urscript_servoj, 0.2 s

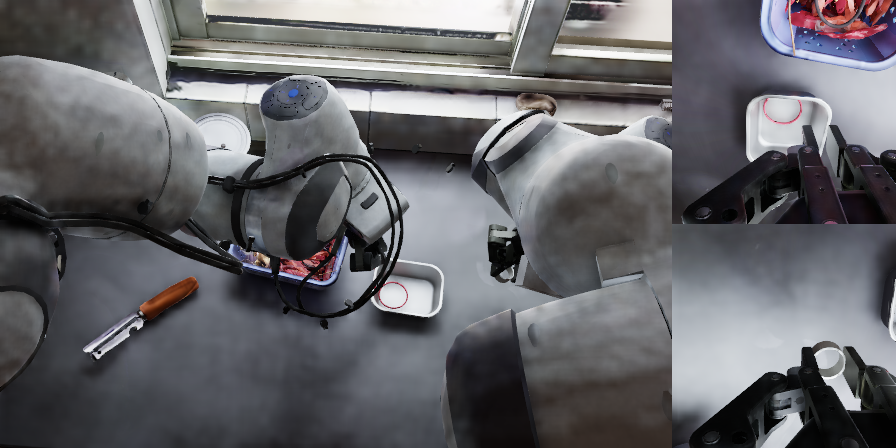R joints -105 -21 112 -145 61 140 -39, 446 -234 68, 4 26 -97, 10 96 26, 26. L joints -12 19 -24 -131 -17 157 70, 450 -54 87, 0 -29 -96, 100 0 0, 14. Camera 3 -32 966, 48 4 -87, 8 -100 0
servoj([-1.8392, -0.3674, 1.9604, -2.5233, 1.0722, 2.4505, -0.6810]) # right
rq_move(181) # right
servoj([-0.2067, 0.3290, -0.4141, -2.2903, -0.2986, 2.7486, 1.2252]) # left
rq_move(214) # left

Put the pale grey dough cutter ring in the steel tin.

servoj([-1.8383, -0.3692, 1.9644, -2.5202, 1.0605, 2.4386, -0.6760]) # right
rq_move(255) # right
servoj([-0.2493, 0.2600, -0.3272, -2.3166, -0.2280, 2.6917, 0.9721]) # left
rq_move(186) # left
